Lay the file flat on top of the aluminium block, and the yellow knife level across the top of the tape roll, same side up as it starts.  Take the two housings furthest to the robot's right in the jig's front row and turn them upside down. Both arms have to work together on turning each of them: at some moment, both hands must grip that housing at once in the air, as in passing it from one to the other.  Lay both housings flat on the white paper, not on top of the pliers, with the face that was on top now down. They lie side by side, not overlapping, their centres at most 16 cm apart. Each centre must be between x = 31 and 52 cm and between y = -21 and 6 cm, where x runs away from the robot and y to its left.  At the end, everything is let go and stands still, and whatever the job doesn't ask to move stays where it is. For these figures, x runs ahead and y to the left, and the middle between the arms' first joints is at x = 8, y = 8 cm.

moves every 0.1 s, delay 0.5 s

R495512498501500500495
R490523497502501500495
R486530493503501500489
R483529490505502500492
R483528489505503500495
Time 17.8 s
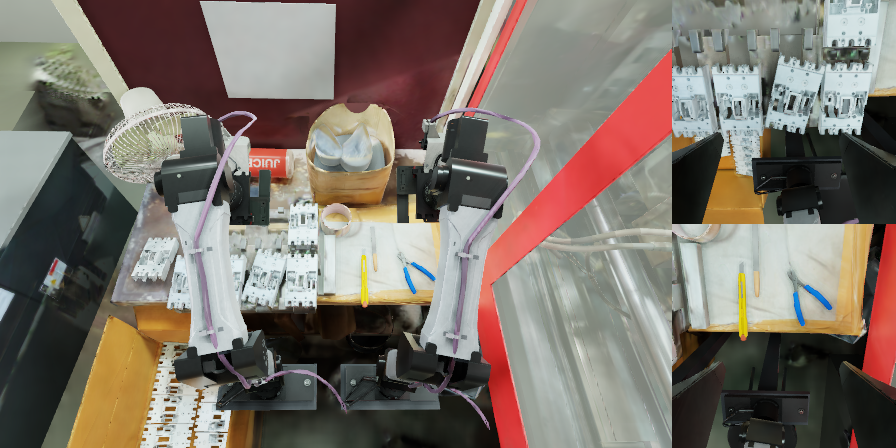C561 R547653341500587550600499502087 L457655339502589545600498498087

R484530490505503499491
R485531491505504499491
R486532491505504499495
R492519494504504499500
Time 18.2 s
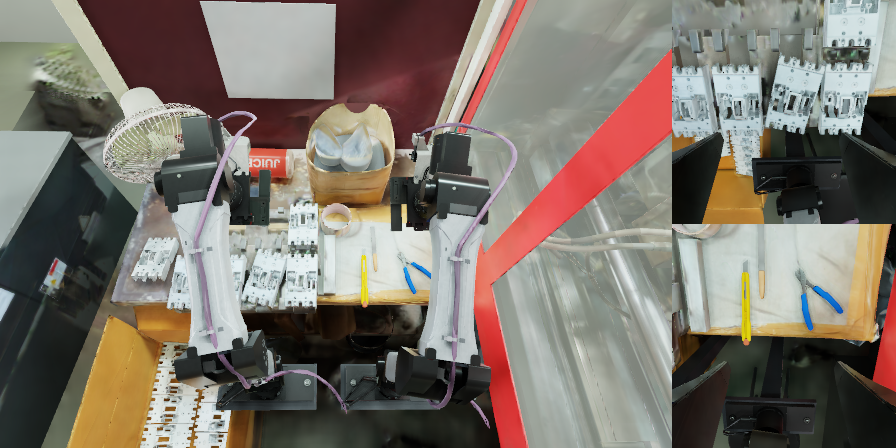C561 R542665341498587550600500503075 L457655339502589545600498498087

R492519494504504500491
R490523497506504500491
R486531493505504500495
R491520495504504499500
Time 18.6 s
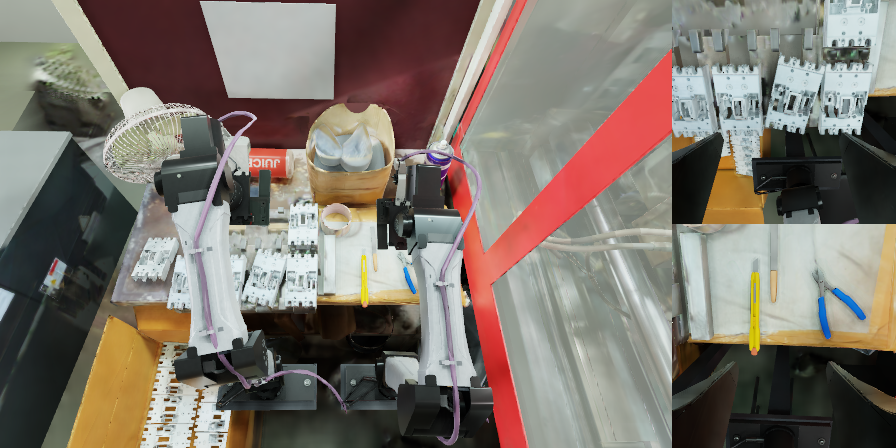C561 R536678338498585552600500503067 L457655339502589545600498498087

R492520496504504499491
R491522498506504499491
R488530495505504499495
R493520496504504499500
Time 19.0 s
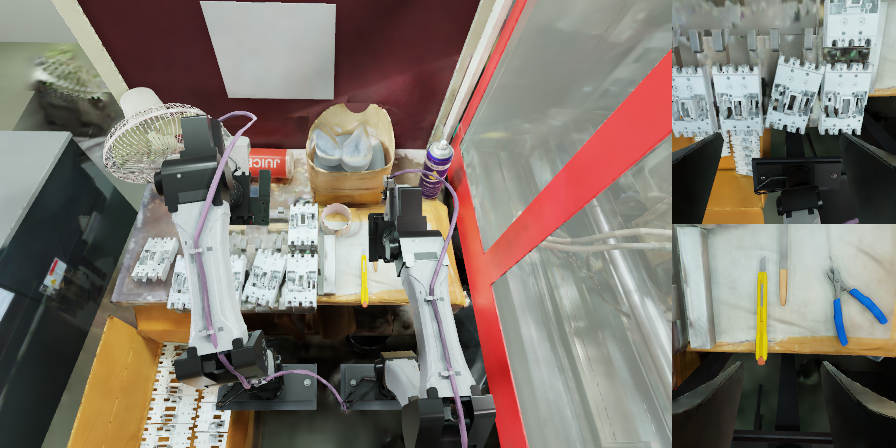C561 R532688336498584555600501502058 L457655339502589545600498498087

R497519498504505500488
R498518501506505500488
R497520500505504500493
R498518499504503499500
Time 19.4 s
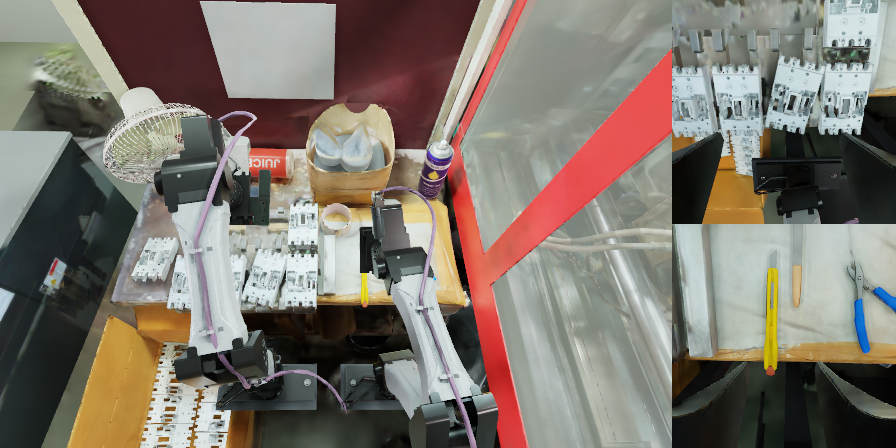C561 R527698334499583556600500502050 L457655339502589545600498498087

R499512501504503499500
R500509501504502499500
R501507502504502500500
R501506503504502500500
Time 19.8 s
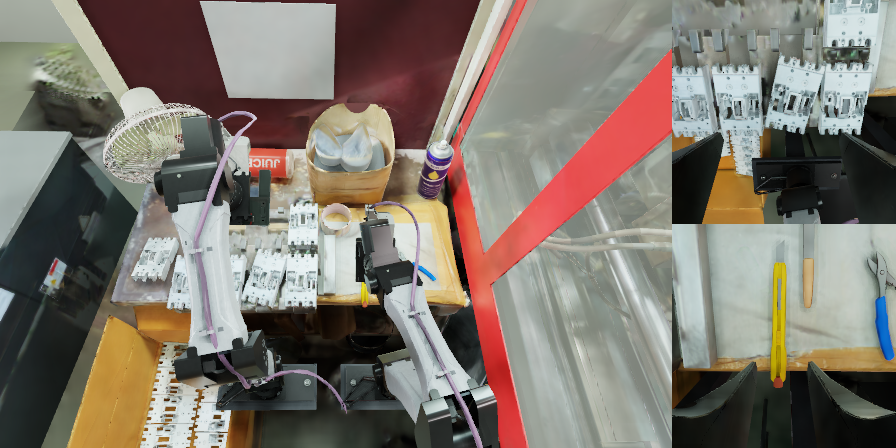C561 R525707333500582557600500500038 L457655339502589545600498498087

R501504503503502500500
R501504503503502499500
R501505503503502499500
R501505502502502499500
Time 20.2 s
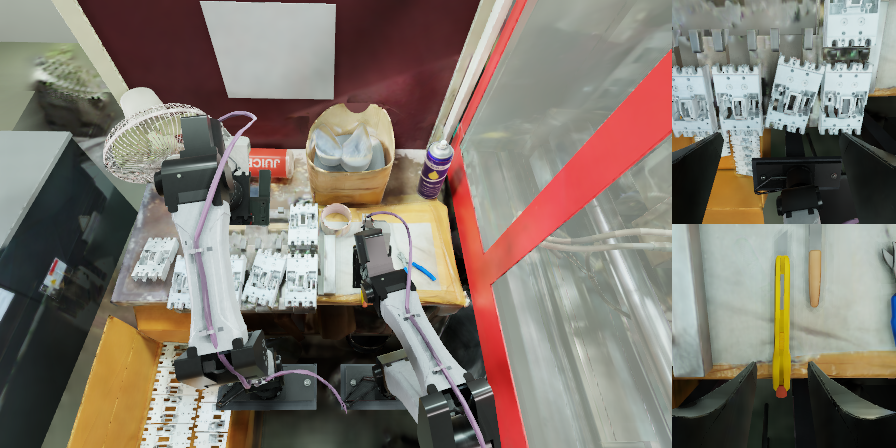C561 R524713332501581559600500499038 L457655339502589545600498498087

R501503502
R501499503
R501498503
R501498503
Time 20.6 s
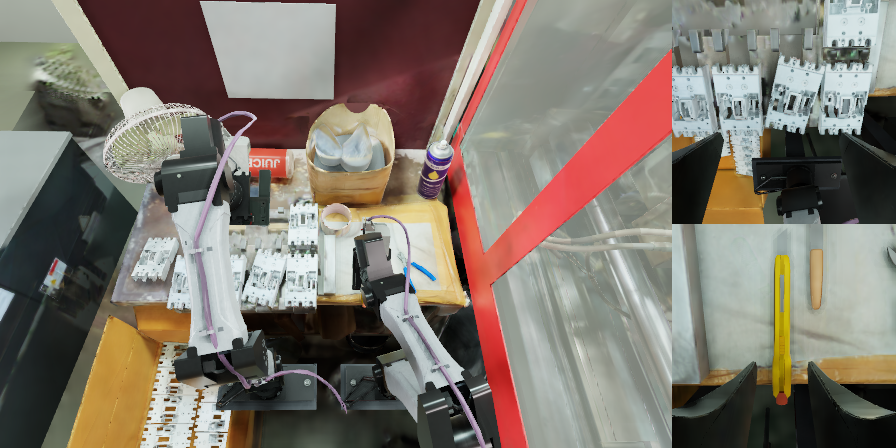C561 R524715333501580560600500498038 L457655339502589545600498498087

R501498503
R501498502
R501498502
R500498501
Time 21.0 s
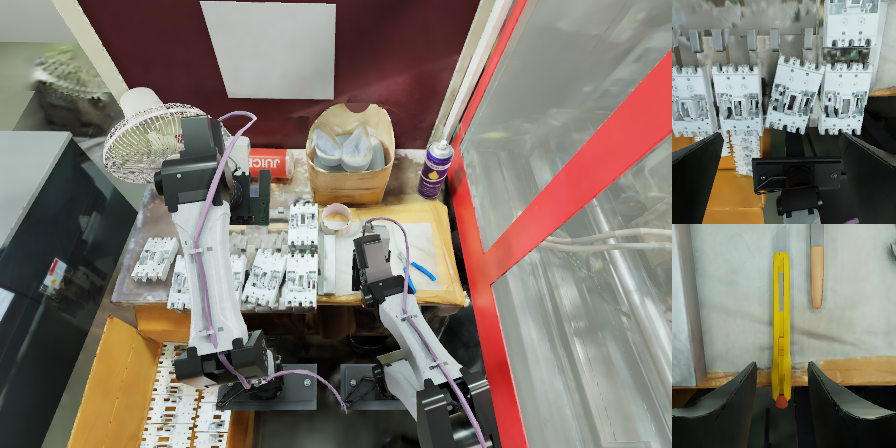C561 R524716332501580560600500498038 L457655339502589545600498498087

hold
hold
hold
hold
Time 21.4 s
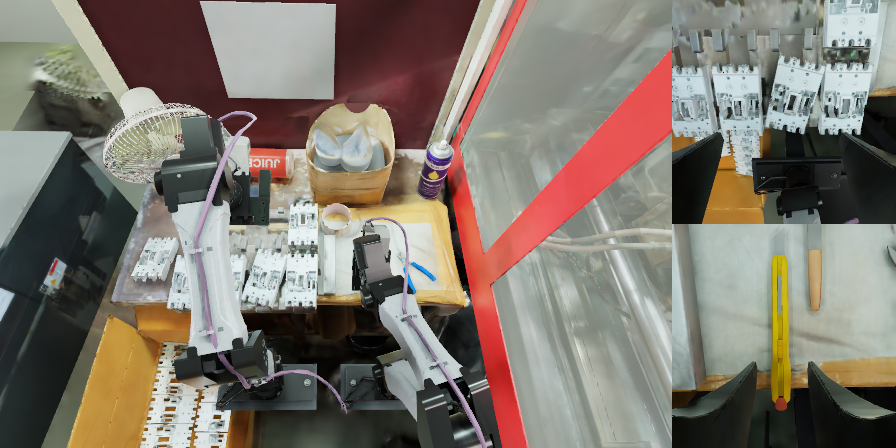C561 R525716333502580561600500497038 L457655339502589545600498498087

R500509497503500500500
R500519494505500500500
R501528490503500500500
R502530489502500499500
R502524493
R502521494
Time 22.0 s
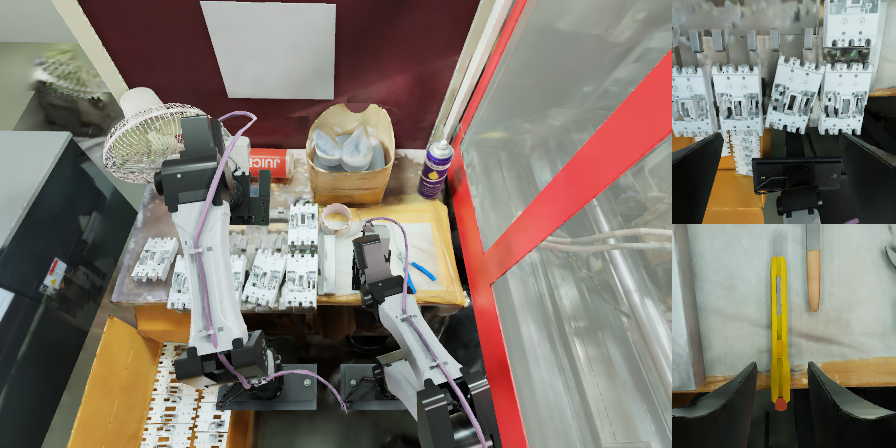C561 R524716334502578562600500497038 L457655339502589545600498498087

R501514502
R499509507
R499505506
R500504502497500499500
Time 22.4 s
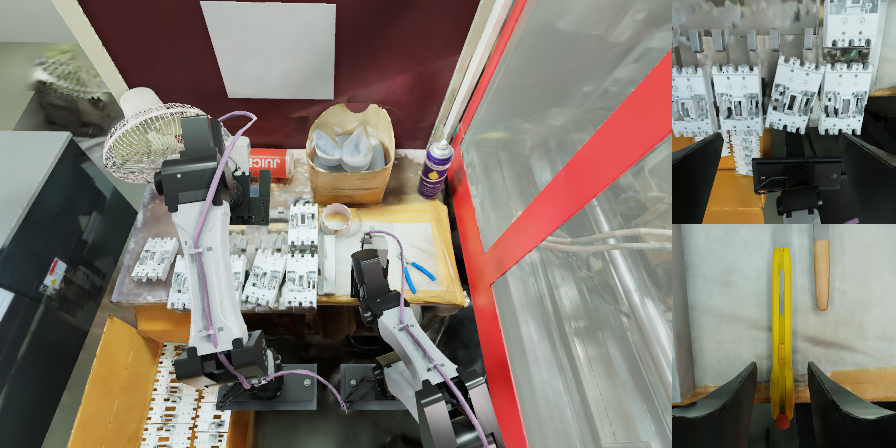C561 R524725331501574567600500498038 L457655339502589545600498498087

R500504499497500500495
R500504499497500500495
R499504498497500500495
R499504498497499500495
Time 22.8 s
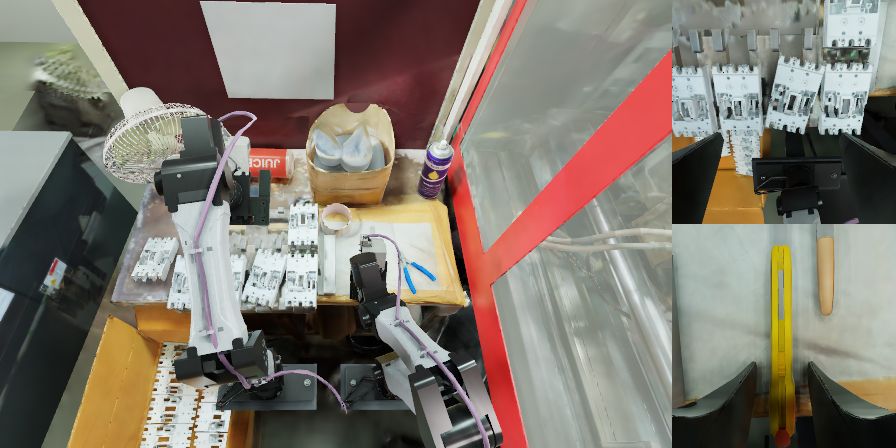C561 R524727333503574568600500497038 L457655339502589545600498498087

R499504498497499500495
R499503498497499500495
R499503498497499500495
R499503498497499500495
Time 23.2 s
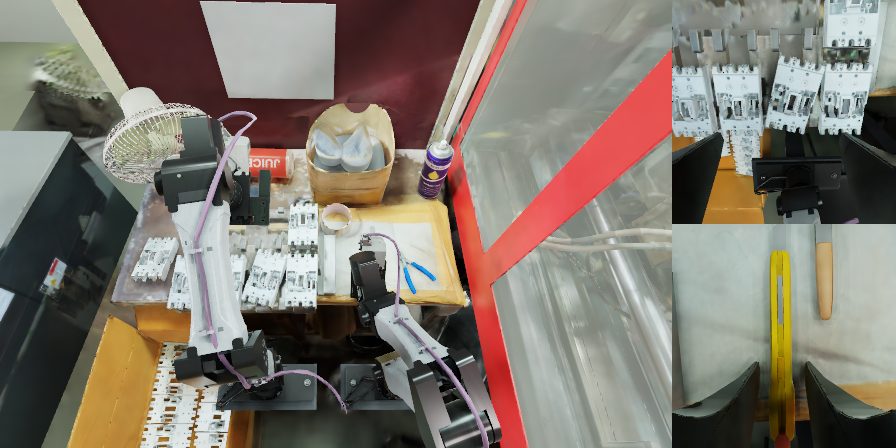C561 R524727333503574568600499496033 L457655339502589545600498498087

R499503498497499500495
R499503498497499500495
R499503498497499500495
R499503497497499500495
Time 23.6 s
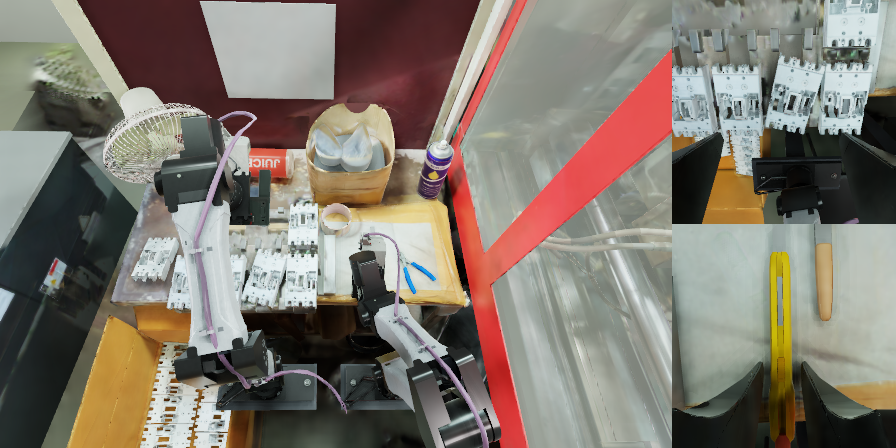C561 R524727334503574568600499496026 L457655339502589545600498498087

R500503497498499501495
R500503497498499501495
R499503497498499500495
R500503497498499500495
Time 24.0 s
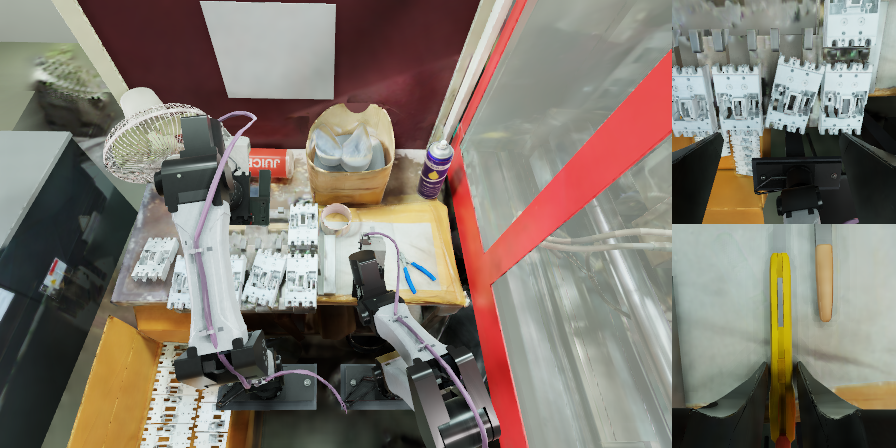C561 R524727334503574567600499496020 L457655339502589545600498498087

R500489497499500500508
R500474497
R498455502
R495438513507500503500
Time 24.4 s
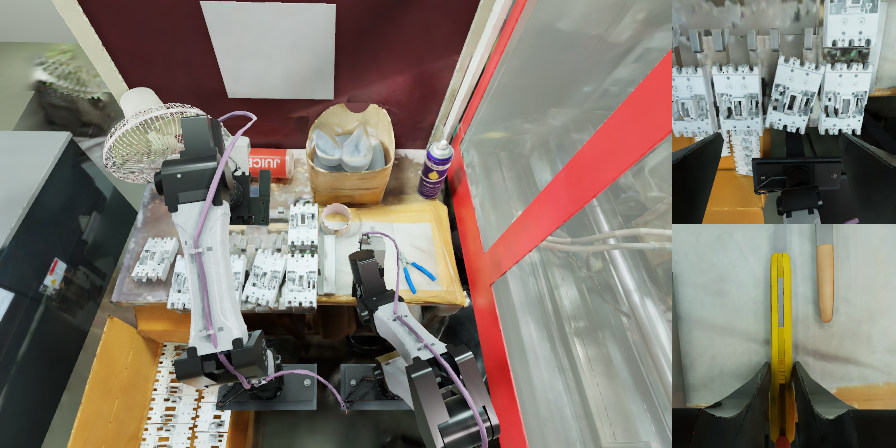C561 R524727334503574567600499496019 L457655339502589545600498498087

R493444521511500504500
R494462520511500504500
R497481511507500502500
R498487508505500502500
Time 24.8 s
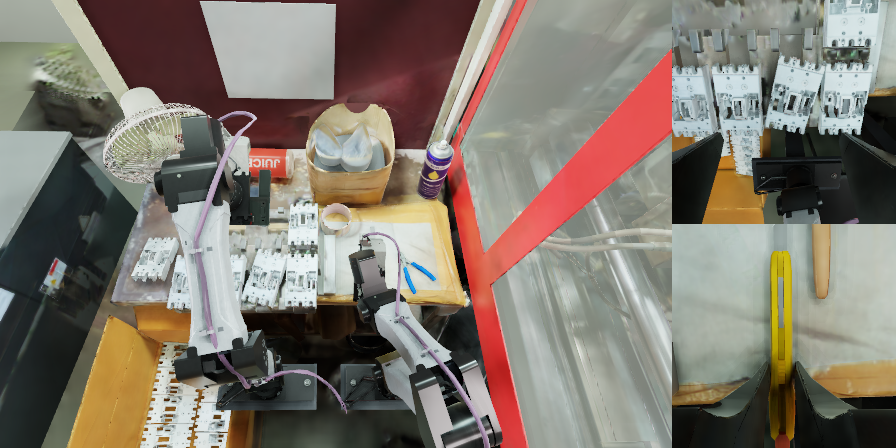C561 R526724328505581558600496497019 L457655339502589545600498498087

R498486509506500502500
R498486509506500502500
R498486509506501501500
R499488508505501501500
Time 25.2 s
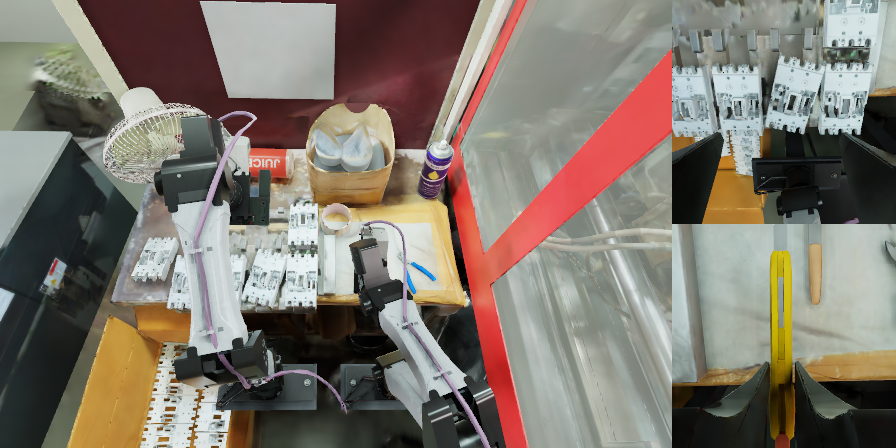C561 R524715331503579562600498497019 L457655339502589545600498498087

R499492506503501501500
R500496503
R501499502
hold
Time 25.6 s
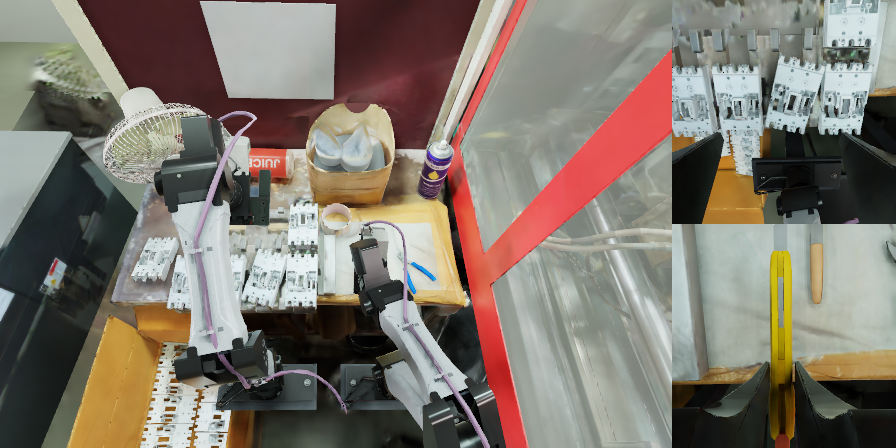C561 R524714331502577563600499498019 L457655339502589545600498498087

hold
hold
hold
R499500507500495499500
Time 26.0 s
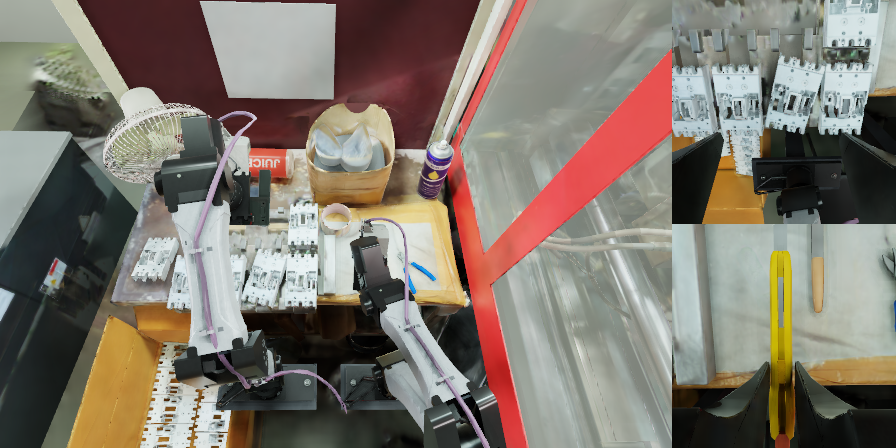C561 R523712333502576565600500498019 L457655339502589545600498498087

R496499514500491499500
R491499523498482499500
R487501528497475499500
R483501531497470499500
R480501531497467499500
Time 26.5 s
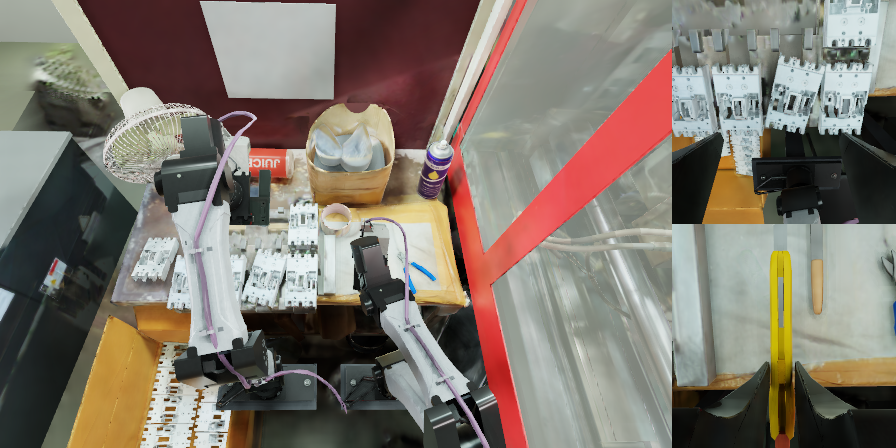C561 R524712334502575566600500497019 L457655339502589545600498498087

R479501532497466499500
R478500533498466500500
R478500533499465501500
R478500531499465501500
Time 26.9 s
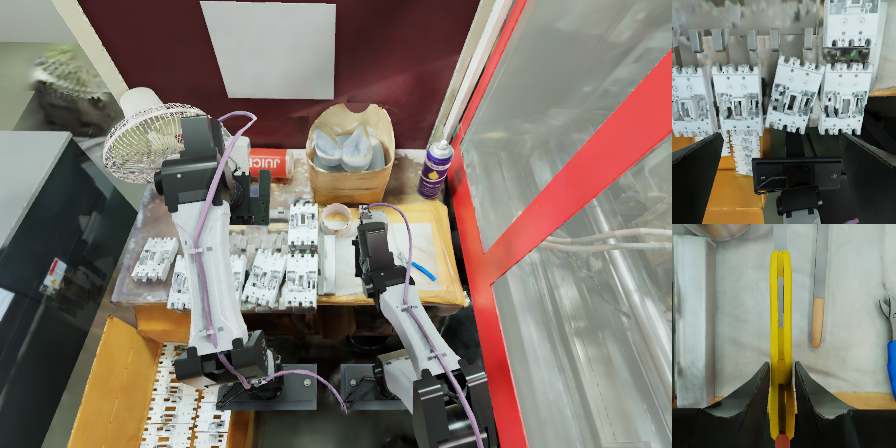C561 R523710344493575566599499511019 L457655339502589545600498498087

R479501530498465501500
R479503527498467501500
R482503518499474502500
R483507513500478502500
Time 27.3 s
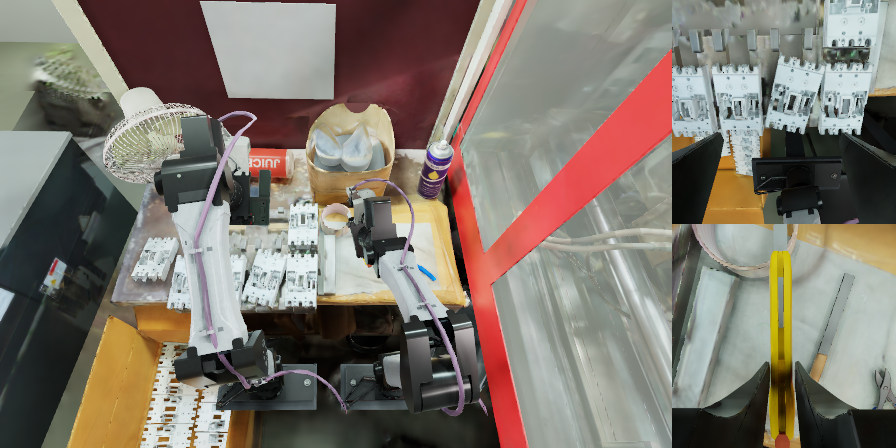C561 R519709359475576559591499541019 L457655339502589545600498498087

R483510510499482502500
R484513510498484502500
R486514507497486502500
R488511502497489502500
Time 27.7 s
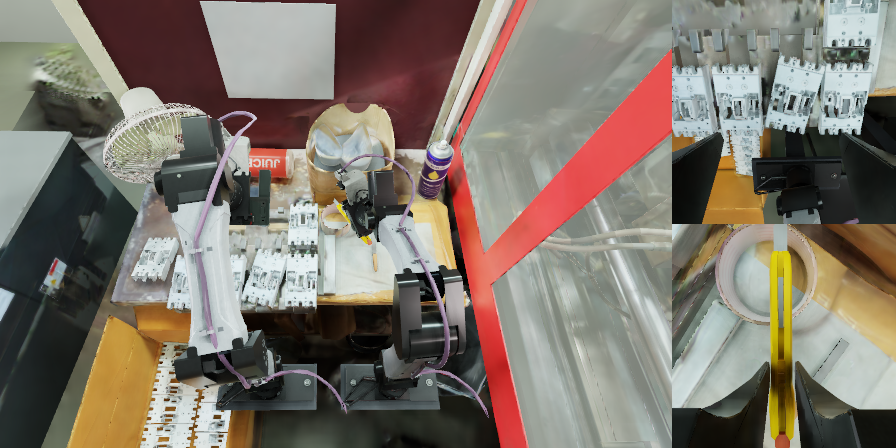C561 R516708369461577550578498563019 L457655339502589545600498498087

R488511500497491503500
R488512498497493503500
R488515497497494503500
R488516497497495502500
